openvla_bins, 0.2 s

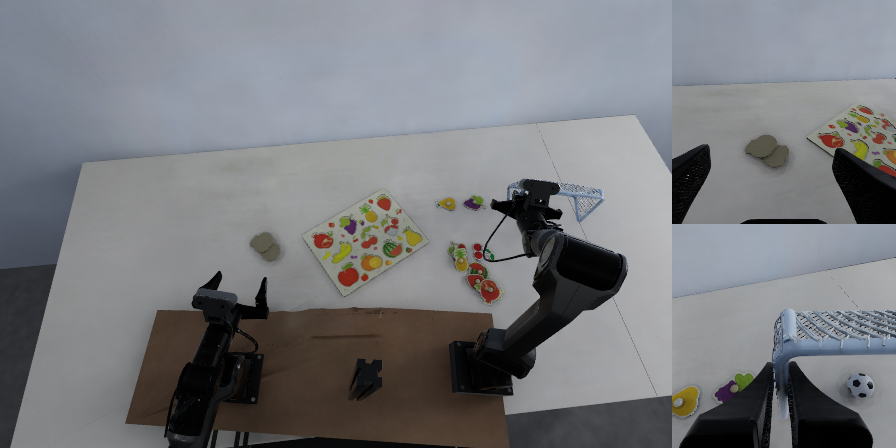R 479 -74 979, 16 -52 84, 98 17 -8, 9. L -215 129 847, 15 -70 69, 99 13 -8, 100. Camera 976, -1 -46 -89

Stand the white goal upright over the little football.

137 128 128 128 129 129 0 128 128 128 128 128 128 255
